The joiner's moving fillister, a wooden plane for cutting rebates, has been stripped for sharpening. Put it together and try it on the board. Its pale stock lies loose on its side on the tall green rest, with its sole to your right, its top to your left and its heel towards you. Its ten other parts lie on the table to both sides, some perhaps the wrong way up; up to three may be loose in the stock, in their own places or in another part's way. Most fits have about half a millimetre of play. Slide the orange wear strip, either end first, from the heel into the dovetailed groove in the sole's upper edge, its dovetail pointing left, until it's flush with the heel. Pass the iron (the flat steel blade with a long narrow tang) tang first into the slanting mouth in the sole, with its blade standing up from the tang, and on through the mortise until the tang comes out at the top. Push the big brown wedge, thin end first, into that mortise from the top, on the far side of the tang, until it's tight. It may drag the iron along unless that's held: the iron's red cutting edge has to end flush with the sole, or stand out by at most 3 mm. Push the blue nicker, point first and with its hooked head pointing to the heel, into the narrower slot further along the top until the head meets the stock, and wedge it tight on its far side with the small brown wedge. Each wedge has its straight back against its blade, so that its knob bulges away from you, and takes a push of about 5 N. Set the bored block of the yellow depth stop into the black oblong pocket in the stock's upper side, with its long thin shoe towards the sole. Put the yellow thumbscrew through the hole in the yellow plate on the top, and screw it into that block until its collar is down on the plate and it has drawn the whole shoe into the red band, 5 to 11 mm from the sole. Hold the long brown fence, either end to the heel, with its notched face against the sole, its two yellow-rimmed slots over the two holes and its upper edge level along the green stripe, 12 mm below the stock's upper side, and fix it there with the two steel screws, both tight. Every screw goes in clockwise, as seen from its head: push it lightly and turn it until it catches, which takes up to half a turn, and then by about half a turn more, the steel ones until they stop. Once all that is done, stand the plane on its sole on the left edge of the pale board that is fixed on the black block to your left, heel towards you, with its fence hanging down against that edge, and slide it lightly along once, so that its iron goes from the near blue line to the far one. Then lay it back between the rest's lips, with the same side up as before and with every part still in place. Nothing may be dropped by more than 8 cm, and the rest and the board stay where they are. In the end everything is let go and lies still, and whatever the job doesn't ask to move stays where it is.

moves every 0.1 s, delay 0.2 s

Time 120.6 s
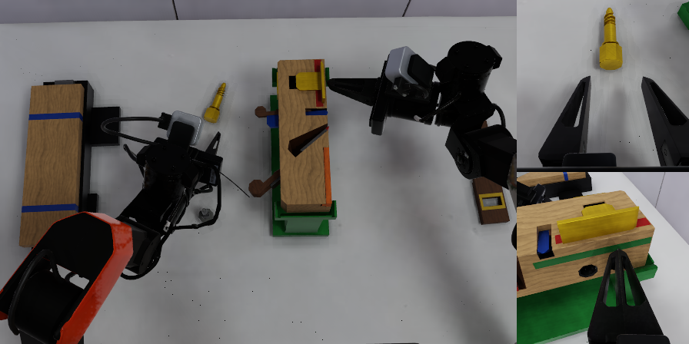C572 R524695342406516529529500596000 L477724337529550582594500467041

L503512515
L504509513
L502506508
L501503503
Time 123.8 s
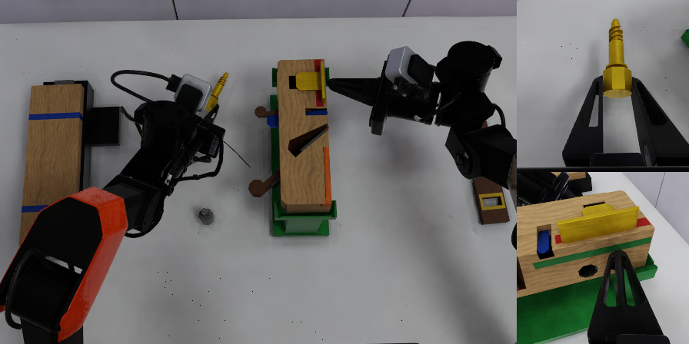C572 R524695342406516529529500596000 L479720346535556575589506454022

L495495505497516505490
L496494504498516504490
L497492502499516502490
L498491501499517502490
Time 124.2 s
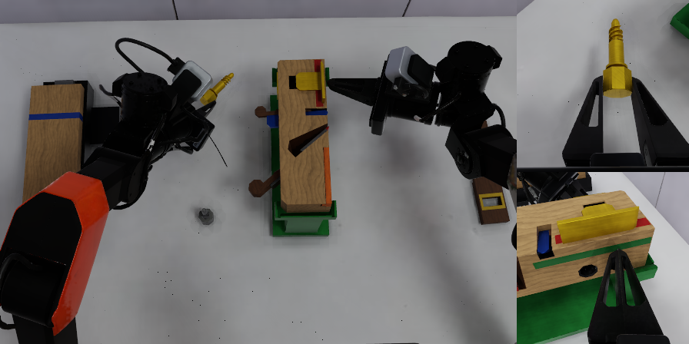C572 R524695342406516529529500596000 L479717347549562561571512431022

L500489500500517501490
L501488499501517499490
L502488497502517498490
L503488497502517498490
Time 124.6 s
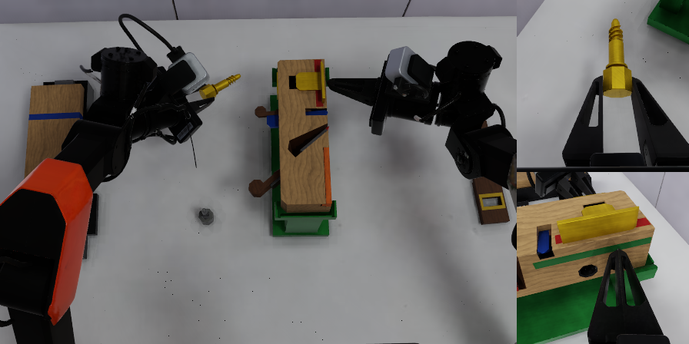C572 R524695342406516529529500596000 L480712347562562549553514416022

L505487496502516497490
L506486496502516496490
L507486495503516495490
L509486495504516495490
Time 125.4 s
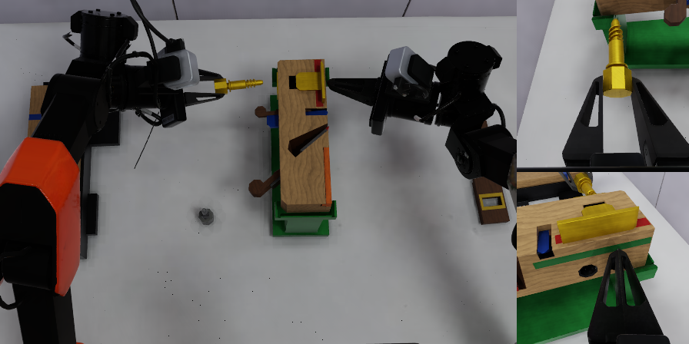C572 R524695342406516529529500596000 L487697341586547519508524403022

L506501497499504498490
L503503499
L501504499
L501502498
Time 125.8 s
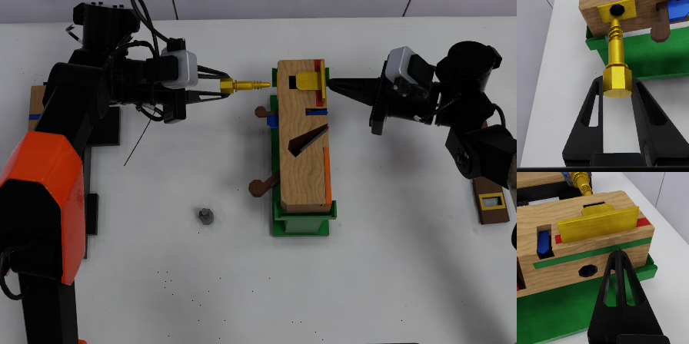C572 R524695342406516529529500596000 L488696341589544514503526404022

L501502498
L501502498
L501502499
hold
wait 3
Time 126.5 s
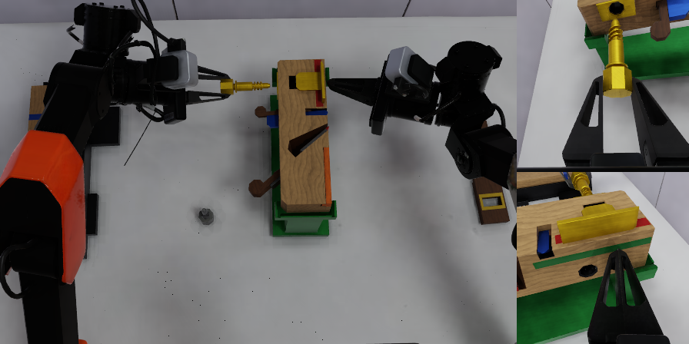C572 R524695342406516529529500596000 L488697341589544514503525403022

hold
L502496498
L504492497501500501490
L504492498
L503493499
L501496500
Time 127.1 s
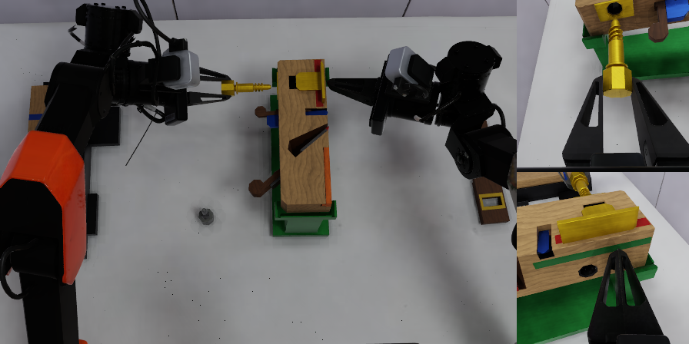C572 R524695342406516529529500596000 L489696340589544514503524403022

L500498501
L500498500
L500498501
L500498500
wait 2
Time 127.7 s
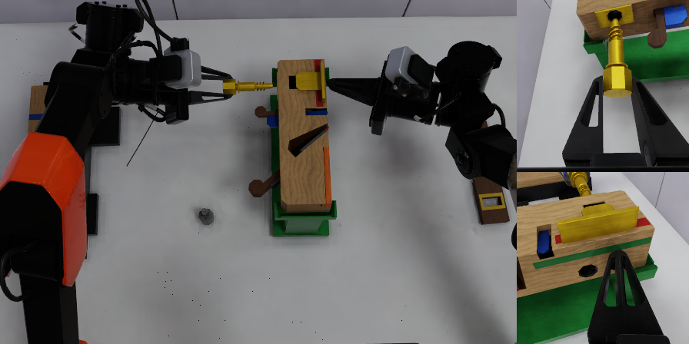C572 R524695342406516529529500596000 L489695340588544514502525403022

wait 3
L502502501
L503504501499501500490
L504504501
L505504501
L506503500
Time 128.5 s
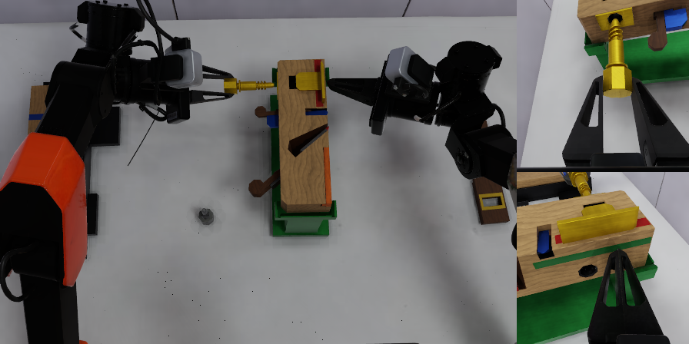C572 R524695342406516529529500596000 L490694341589544514502526403022

L507502500
L507502500
L507502500
L504502500
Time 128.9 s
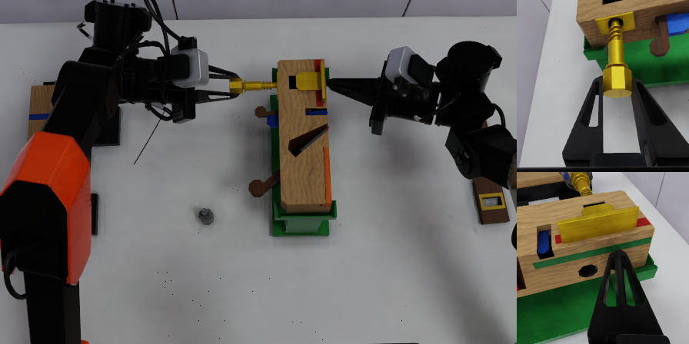C572 R524695342406516529529500596000 L492695341589544513502525403022

L501503500
L500503501
L500502501
L500502501
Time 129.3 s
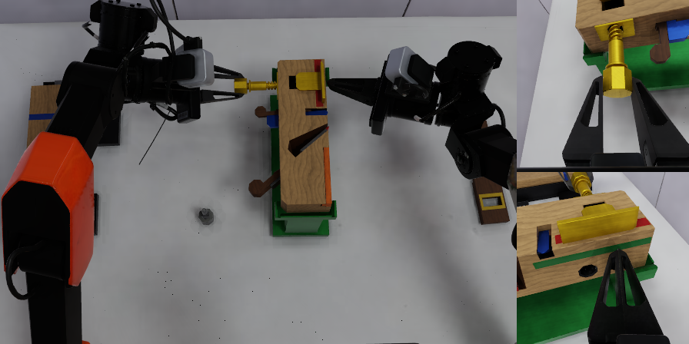C572 R524695342406516529529500596000 L493695341589544513501526403022

L500502500
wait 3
L504499501
L508499501
L512499499
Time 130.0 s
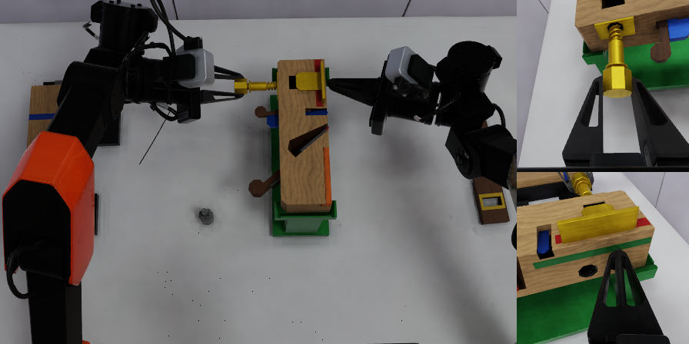C572 R524695342406516529529500596000 L493695341589545513502525403022

L515498498501502499490
L516497498502502499490
L518496499503502499490
L515496499503502499490
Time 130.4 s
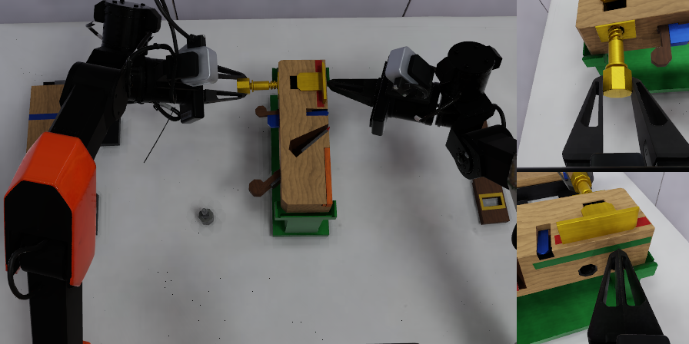C572 R524695342406517529529500596000 L496695341589544513502523403022

L510498499
L513497499
L515496499
L518496499503502499490
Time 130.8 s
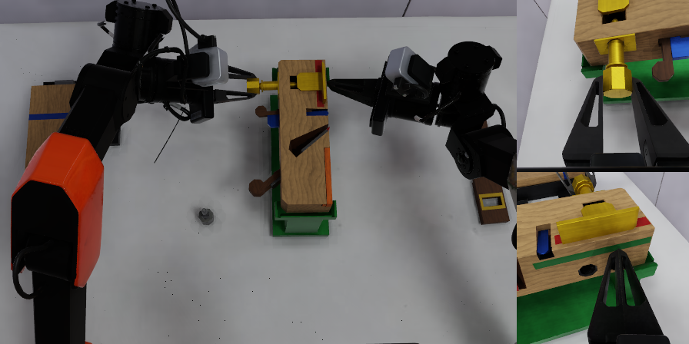C572 R524695342406517529529500596000 L498695341589545513503523403022

L520496499503502499490
L519496499504503499490
R498499499 L518496499504503498490
R498499499 L517496499504503498490
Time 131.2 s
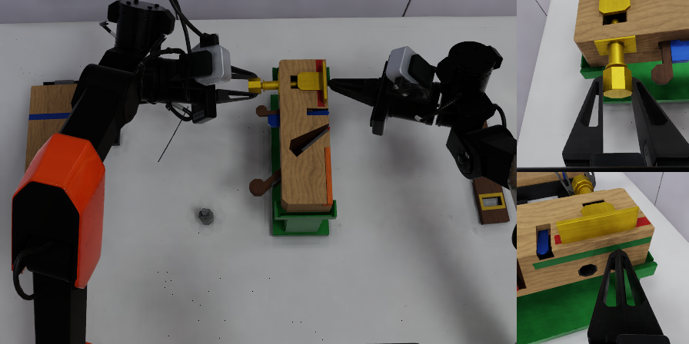C572 R525695342406517529529500596000 L499695341588545514504522402022

R498499499 L509497499503502499490
R499500499 L505498499
R499500498 L505498499
R499500499 L504498499
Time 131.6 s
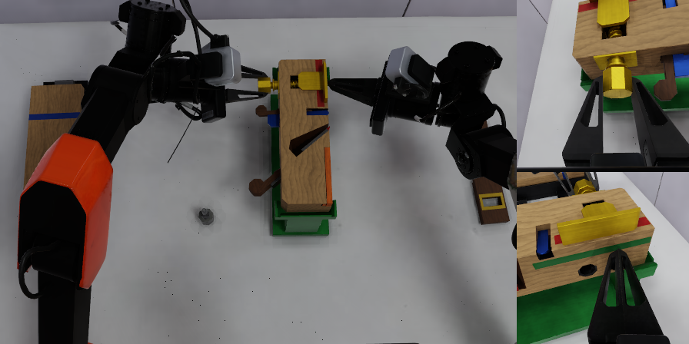C572 R524695342406517529530500596000 L502695341589544513502524403022

R499499499 L504498499
R498499499 L504498499
R499499499 L504498499
R499499499 L504498499
R499500499 L504498499
R499500499 L503498499
R499500498 L503498499
R499500499 L503498499
R498499499 L503499500
R498499499 L503499499
L503498499
R499500498 L503498499
R499500499 L502498499
R498499499 L502498499
R498499499 L502499499
R499500499
R498500498
R499500499
R499499499
R498499499 L500500500500500500514
R499500499 L500500500500500500513
R499500499 L499501500499500500510
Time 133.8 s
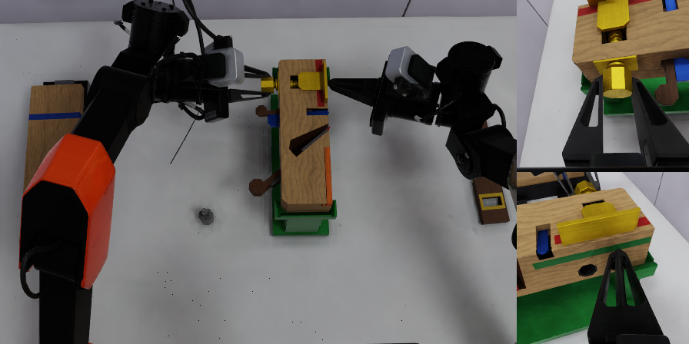C572 R524695342406517529530500596000 L503695341589543513502526403023

R499500498 L494503502
R499500499 L494502502
L496502502
L496500502500500496500
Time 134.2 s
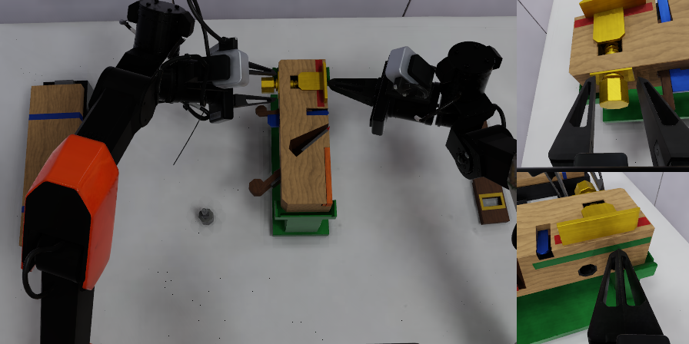C572 R524695342406517529530500596000 L505694340590543512500526403033

L496497502500502491500
L496501502499503488500
L497504502499503486500
L498506501499503487500
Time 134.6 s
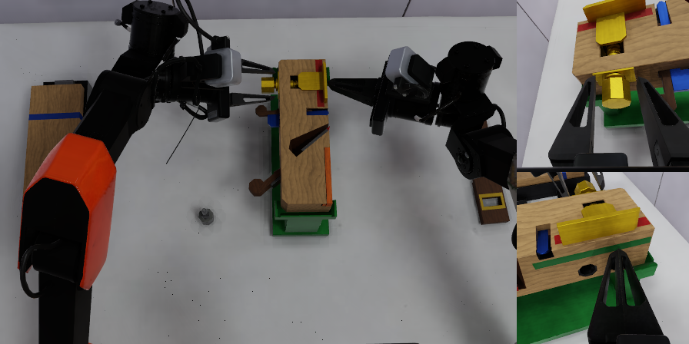C572 R524695342406517529530500596000 L505693341594532509500527404033

L498506500499503489500
L498504500500503491500
L498505501500503492500
L499506501499502493500
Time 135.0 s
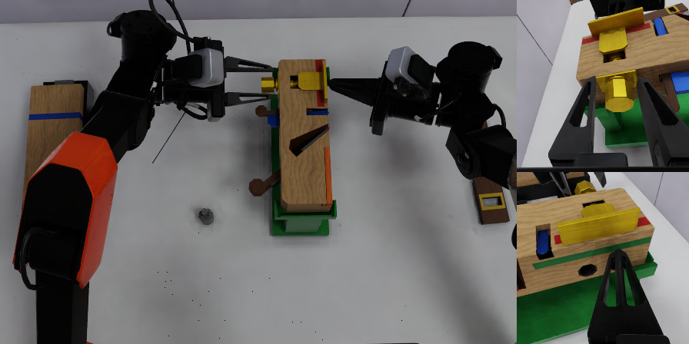C572 R524695342406517529530500596000 L505692341598517505500527404033

L499506501500502493500
L499507500500502494500
L499508501499501495500
L499508501499501496500
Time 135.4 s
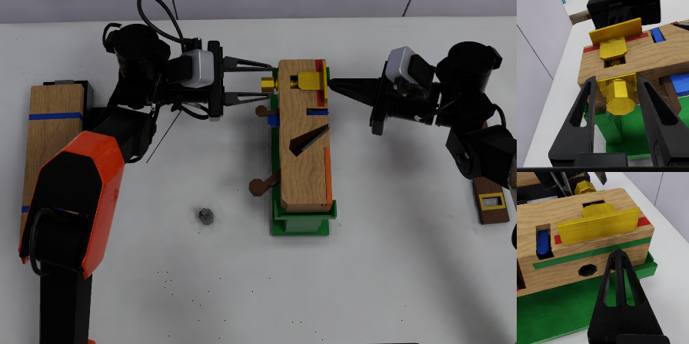C572 R524695342406517529530500596000 L505691341600505501500527404033

L499507500500501497500
L499507501477501499500
L499506501454500500500
L499504501448500501500
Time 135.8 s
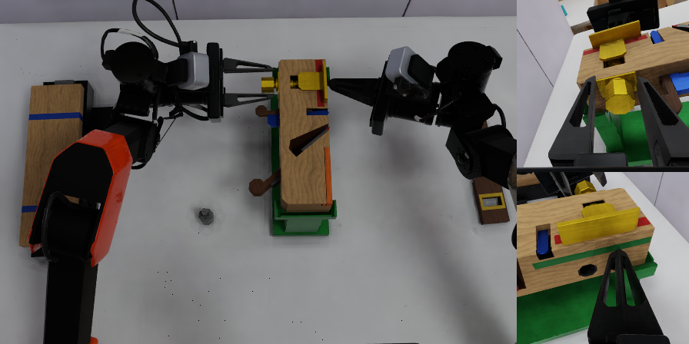C572 R524695342406517529530500596000 L505692340600500500500521402033

L499502500448500501500
L499501500448500501500
L499500501448500501500
L499501501448500501500
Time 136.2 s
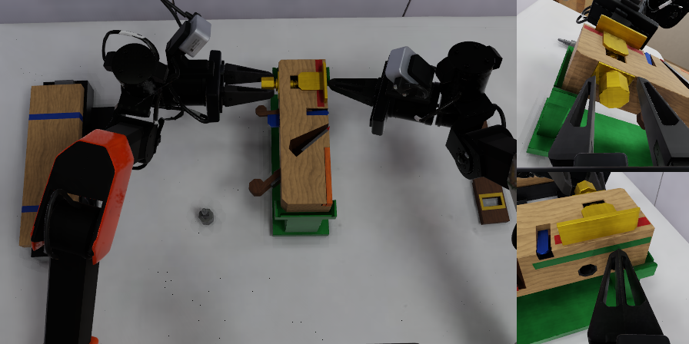C572 R524695342406517529530500596000 L505693340600499499499447415033

L499500501448500501500
L499499501448499501500
L499499500448499501500
L499498500449500500500
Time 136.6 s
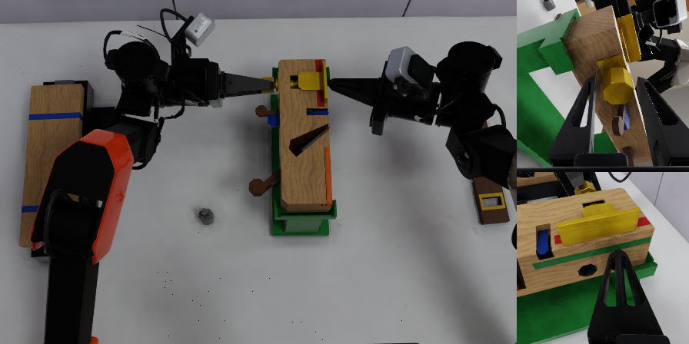C572 R524695342406517529530500596000 L505694340600499499499402478033

L499499500449500500500
L499500501472500501500
L499501501493500500500
hold
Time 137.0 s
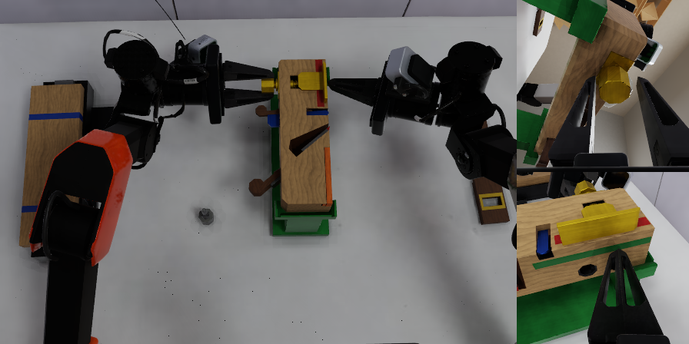C572 R524695342406517529530500596000 L505694340600499501499413550033

hold
hold
hold
hold
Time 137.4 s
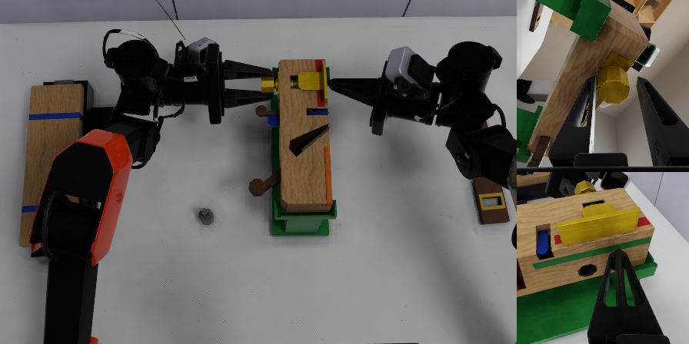C572 R524695342406517529530500596000 L504693340600498501498413550033

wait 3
R499500499
hold
hold
L502501499
L503502498499500501500
L503502498
L502500498
L501499498500500500466
L501500499500500500466
L501500499500500500478
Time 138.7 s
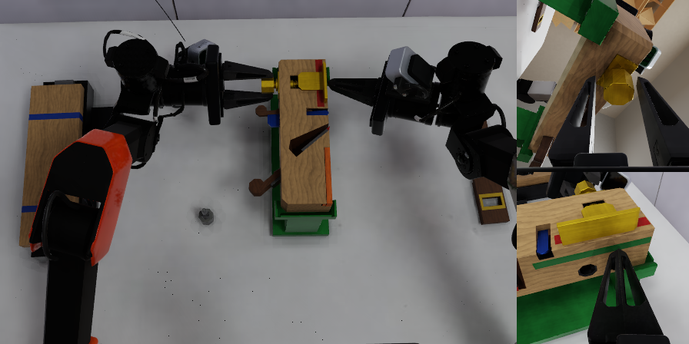C572 R524695342406517529530500596000 L504694340600499501499414551028

L502500499500500500479
L501500499500500500479
L502501500
L503501500
L503500500523500500490
L503500499546500499490
L502500499552501499490
R499500499 L502499499553501499490
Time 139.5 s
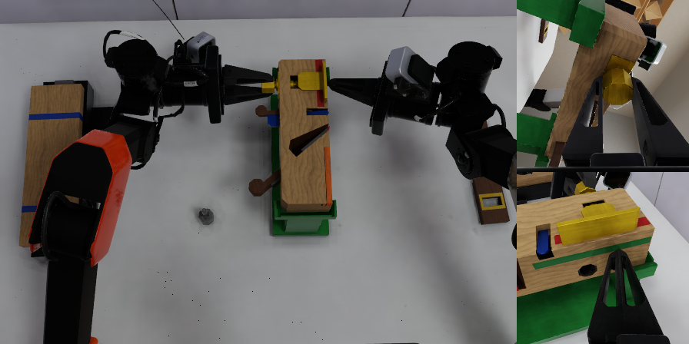C572 R524695342406517529530500596000 L505694340600499501499402520022

L502499500553500499490
L502500500553500499490
L502500499553500499490
L502499499553500499490
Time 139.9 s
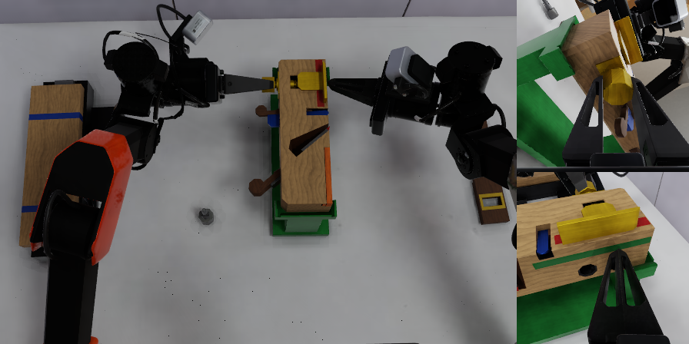C572 R524695342406517529530500596000 L505694340600499500499412452022

L502499499553500500490
L502500499553500500490
L502500499552500499490
L502500499552501499490
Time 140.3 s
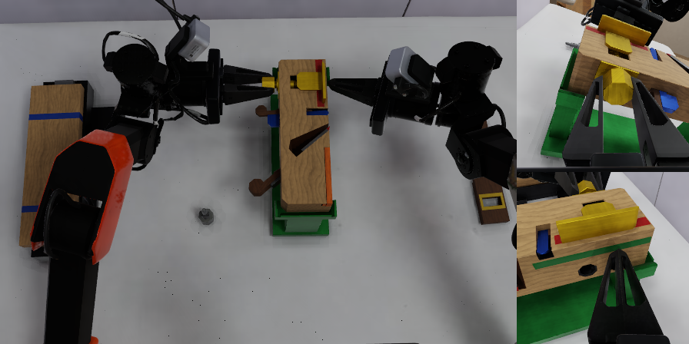C572 R524695342406517529530500596000 L505694341600500500500484401022

L502500499553501499490
L502500500552500499490
L502500501552500499490
L502500500553500499490
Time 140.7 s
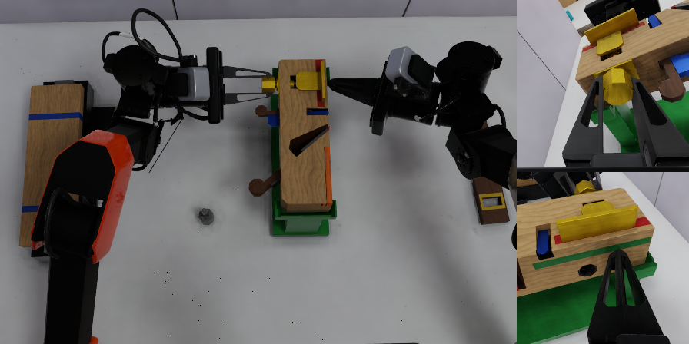C572 R524695342406517529530500596000 L505694341600500500500551414022

L503500500553500499490
L502500500552500500490
L502500500552500500490
L503499500551500499490
